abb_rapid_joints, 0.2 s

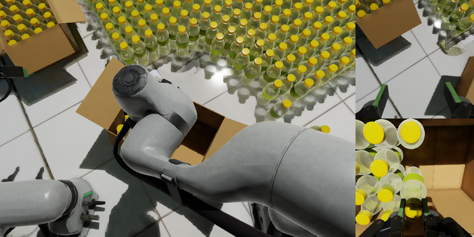R joints -1 -7 61 -132 8 128 84, 236 54 208, -1 -1 -100, -44 -90 1, 30. L joints 6 -62 7 -161 1 125 10, 343 445 370, 44 -2 -90, 3 -100 4, 90. Camera 57 -47 925, 28 3 -96, 2 -100 -3
T_ROB_R: MoveAbsJ [-0.7,-7.2,61.5,-132.2,8.2,127.9,83.7], vmax, fine, tool0;
T_ROB_R: g_MoveTo 30.2;
T_ROB_L: MoveAbsJ [5.7,-61.7,7.2,-161.1,0.7,125.2,9.9], vmax, fine, tool0;
T_ROB_L: g_MoveTo 90.3;

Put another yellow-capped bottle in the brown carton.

T_ROB_R: MoveAbsJ [-1.7,-2.2,63.2,-134.3,2.8,133.4,88.2], vmax, fine, tool0;
T_ROB_R: g_MoveTo 0.0;
